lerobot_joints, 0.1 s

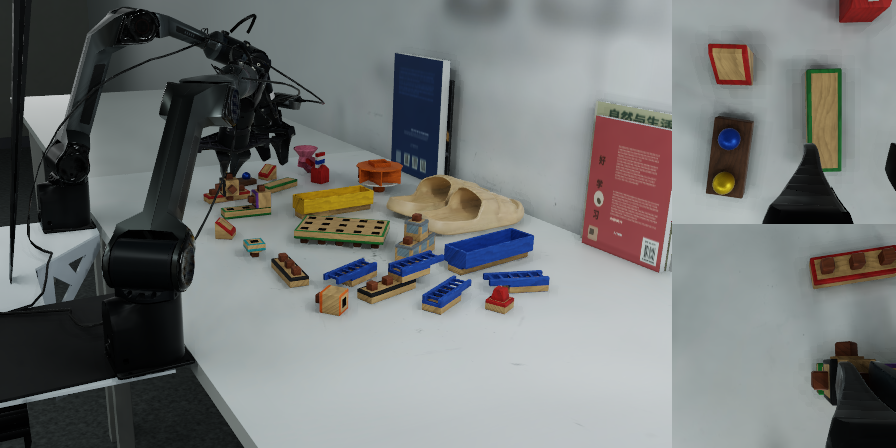R joints 54 139 -131 21 60 -38, 285 216 95, 4 51 -86, 100 -7 0, 12. L joints 5 111 -85 7 51 -23, 442 355 78, 26 12 -96, 38 -92 -1, 48. Camera -200 -1169 451, 44 84 -30, 89 -46 1
{"right_j1.pos": 54.0, "right_j2.pos": 138.9, "right_j3.pos": -130.8, "right_j4.pos": 20.9, "right_j5.pos": 59.7, "right_j6.pos": -37.7, "right_grip.pos": 12, "left_j1.pos": 4.9, "left_j2.pos": 111.2, "left_j3.pos": -84.7, "left_j4.pos": 6.6, "left_j5.pos": 51.1, "left_j6.pos": -22.7, "left_grip.pos": 48}

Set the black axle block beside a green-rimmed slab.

{"right_j1.pos": 54.0, "right_j2.pos": 139.5, "right_j3.pos": -130.6, "right_j4.pos": 20.5, "right_j5.pos": 59.5, "right_j6.pos": -37.8, "right_grip.pos": 0, "left_j1.pos": 5.8, "left_j2.pos": 112.8, "left_j3.pos": -86.0, "left_j4.pos": 5.8, "left_j5.pos": 51.9, "left_j6.pos": -23.6, "left_grip.pos": 49}
